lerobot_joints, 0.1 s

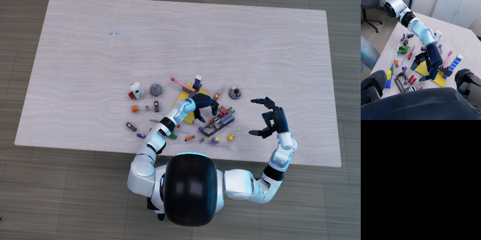R joints 0 -37 -41 -24 16 16 39, 230 -223 236, 10 93 -35, 96 0 28, 97, tips -26 33 126, -26 147 123, -51 51 53. L joints -53 5 -33 41 29 -5 -25, 266 -93 66, -54 -39 -75, 60 -80 -2, 43, tips 5 57 127, 6 109 134, 43 43 56. Camera 31 27 996, 23 1 -97, 3 -100 0
{"right_j1.pos": 0.4, "right_j2.pos": -37.1, "right_j3.pos": -40.7, "right_j4.pos": -23.6, "right_j5.pos": 16.2, "right_j6.pos": 16.2, "right_j7.pos": 39.2, "right_grip.pos": 100, "right_thumb_x.pos": -26.5, "right_thumb_y.pos": 32.9, "right_thumb_z.pos": 126.3, "right_index_x.pos": -26.0, "right_index_y.pos": 147.0, "right_index_z.pos": 123.3, "right_middle_x.pos": -51.3, "right_middle_y.pos": 50.9, "right_middle_z.pos": 53.4, "left_j1.pos": -52.9, "left_j2.pos": 4.5, "left_j3.pos": -33.2, "left_j4.pos": 40.8, "left_j5.pos": 29.3, "left_j6.pos": -5.5, "left_j7.pos": -24.6, "left_grip.pos": 46, "left_thumb_x.pos": 4.7, "left_thumb_y.pos": 57.2, "left_thumb_z.pos": 127.4, "left_index_x.pos": 5.6, "left_index_y.pos": 109.1, "left_index_z.pos": 133.9, "left_middle_x.pos": 42.7, "left_middle_y.pos": 42.5, "left_middle_z.pos": 56.3}

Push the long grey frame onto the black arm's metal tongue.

{"right_j1.pos": 0.4, "right_j2.pos": -37.1, "right_j3.pos": -40.7, "right_j4.pos": -23.6, "right_j5.pos": 16.2, "right_j6.pos": 16.2, "right_j7.pos": 39.2, "right_grip.pos": 100, "right_thumb_x.pos": -26.5, "right_thumb_y.pos": 32.9, "right_thumb_z.pos": 126.3, "right_index_x.pos": -26.0, "right_index_y.pos": 147.0, "right_index_z.pos": 123.3, "right_middle_x.pos": -51.3, "right_middle_y.pos": 50.9, "right_middle_z.pos": 53.4, "left_j1.pos": -53.7, "left_j2.pos": 3.3, "left_j3.pos": -33.8, "left_j4.pos": 41.4, "left_j5.pos": 29.6, "left_j6.pos": -5.9, "left_j7.pos": -24.4, "left_grip.pos": 42, "left_thumb_x.pos": 4.9, "left_thumb_y.pos": 56.3, "left_thumb_z.pos": 127.5, "left_index_x.pos": 5.8, "left_index_y.pos": 110.0, "left_index_z.pos": 134.0, "left_middle_x.pos": 42.7, "left_middle_y.pos": 42.5, "left_middle_z.pos": 56.3}
